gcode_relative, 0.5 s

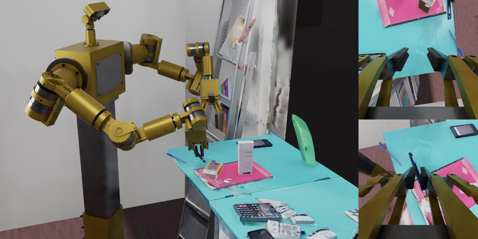R 481 -45 81, -10 61 -79, 95 29 11, 12. L 475 164 129, 17 -30 -94, -86 -51 0, 46. Camera 983 -1676 860, -32 88 -34, 94 34 0

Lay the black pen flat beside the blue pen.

T1 G91 G1 X-92.0 Y74.0 Z-16.0 A-0.9 B-2.5 C26.1 S4.6
T2 G91 G1 X0.0 Y0.0 Z0.0 A0.0 B0.0 C0.0 S45.9
